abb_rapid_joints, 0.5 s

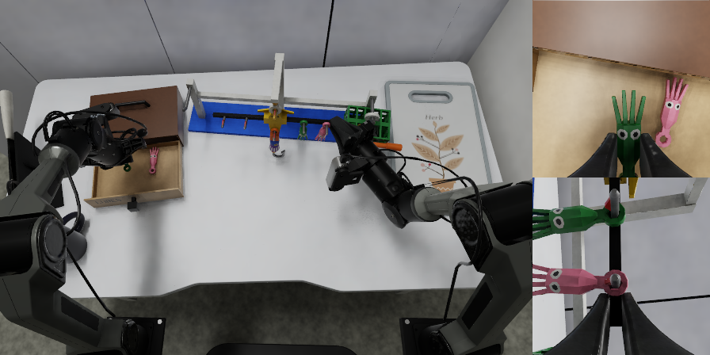R joints 15 111 -36 -16 -69 -81, 418 -120 157, 83 55 -7, 14 -8 99, 8. L joints 8 103 -66 2 41 -8, 384 352 87, 28 2 -96, 28 -96 6, 15. Camera 3 -5 844, 40 4 -92, 0 -100 -4
T_ROB_R: MoveAbsJ [15.0,111.1,-35.8,-16.1,-69.0,-80.7], vmax, fine, tool0;
T_ROB_R: g_MoveTo 7.6;
T_ROB_L: MoveAbsJ [8.5,103.2,-65.9,2.1,41.4,-8.0], vmax, fine, tool0;
T_ROB_L: g_MoveTo 14.9;

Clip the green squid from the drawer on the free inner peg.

T_ROB_R: g_MoveTo 0.0;
T_ROB_L: MoveAbsJ [4.1,90.3,-59.5,-25.4,39.6,-34.3], vmax, fine, tool0;
T_ROB_L: g_MoveTo 0.0;
